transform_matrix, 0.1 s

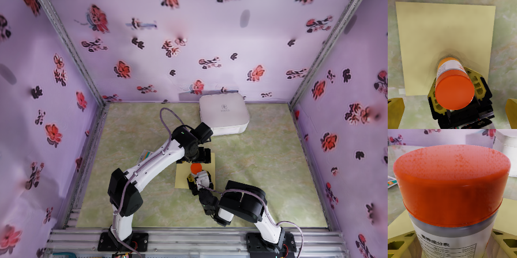R 285 1 41, 93 32 -17, 33 -94 2, 52. L 304 11 163, 18 -13 -98, -3 -99 12, 87. Camera -83 17 985, 55 0 -83, 0 -100 0
right matrix: 0.159 0.331 0.930 0.285 0.074 -0.943 0.323 0.001 0.984 0.018 -0.175 0.041; gripper: 0.052
left matrix: 0.984 -0.028 0.177 0.304 -0.006 -0.992 -0.126 0.011 0.180 0.123 -0.976 0.163; gripper: 0.087

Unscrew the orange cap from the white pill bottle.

right matrix: 0.160 0.331 0.930 0.285 0.076 -0.943 0.323 0.001 0.984 0.019 -0.176 0.041; gripper: 0.035
left matrix: 0.995 -0.018 0.103 0.290 -0.008 -0.995 -0.099 0.006 0.104 0.097 -0.990 0.157; gripper: 0.086
